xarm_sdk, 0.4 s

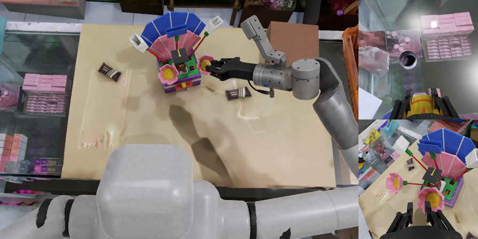R 404 -121 275, 39 77 -50, 72 -59 -36, 21. L 304 638 16, 62 -3 -79, -5 -100 0, 35. Camera 2 -45 1040, 31 1 -95, 2 -100 -1
right.set_servo_cartesian([404.1, -120.9, 274.8, -144.5, -52.0, 21.3])
right.set_gripper_position(243)
left.set_servo_cartesian([303.8, 637.9, 15.7, -179.8, -38.1, -2.7])
left.set_gripper_position(409)

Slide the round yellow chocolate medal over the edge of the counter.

right.set_servo_cartesian([404.1, -120.9, 274.7, -144.4, -52.0, 21.1])
right.set_gripper_position(252)
left.set_servo_cartesian([277.4, 639.2, 16.0, -179.8, -38.2, -2.6])
left.set_gripper_position(408)
